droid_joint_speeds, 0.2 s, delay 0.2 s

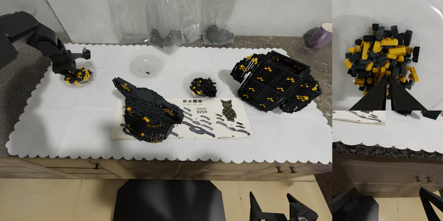R joints 60 7 -8 -119 -2 -3 2, 219 -285 -1, 85 -12 -52, -3 -98 17, 99. L joints 70 -35 -86 26 36 -68 -34, 649 417 29, 0 -1 -100, -92 -38 0, 5. Torso joints 95. Base. Camera 218 26 502, 50 0 -87, 2 -100 1

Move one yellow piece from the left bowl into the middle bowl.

[0.00, 0.00, 0.00, 0.00, 0.00, 0.00, 0.00, 0.01, 0.01, -0.23, 0.16, 0.47, 0.78, 0.04, -0.96, 0.99, 0.000, 0.000, 0.000, 0.00]
